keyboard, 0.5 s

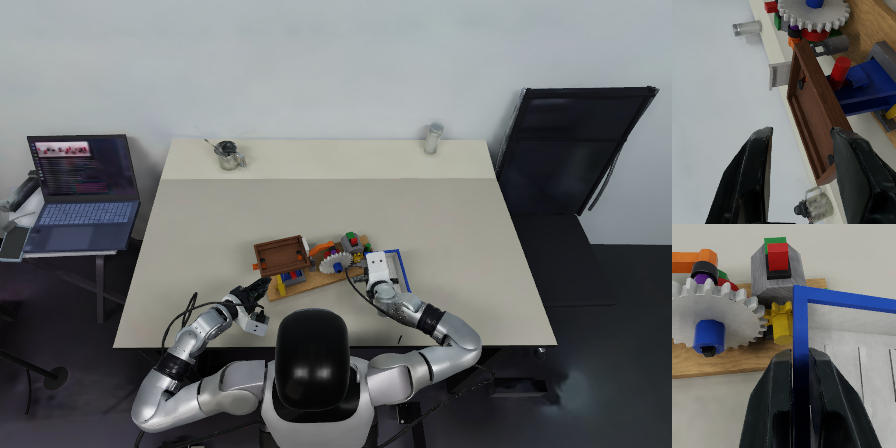R 110 943 515, -17 54 82, 98 -2 21, 7. L -150 883 431, 59 36 72, -34 92 -17, 30. Camera 1068, 2 82 57, 100 -2 0

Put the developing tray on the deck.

R> a43 r56 w10 i11 q16 j5 x7
